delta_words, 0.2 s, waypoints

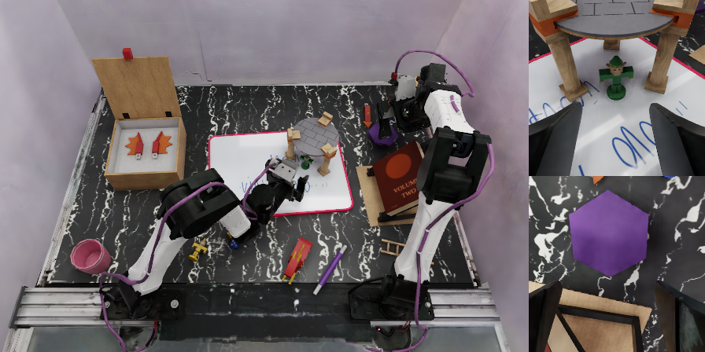R 399 844 658, -18 88 45, 95 3 31, 89. L 97 865 527, 56 0 83, 83 -1 -56, 67. Camera 930, 1 86 51, 100 -1 0

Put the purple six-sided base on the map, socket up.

R left 3 down 6 away 9 tipaway 2 ccw 1 tipright 2 open 1 L right 0 open 1
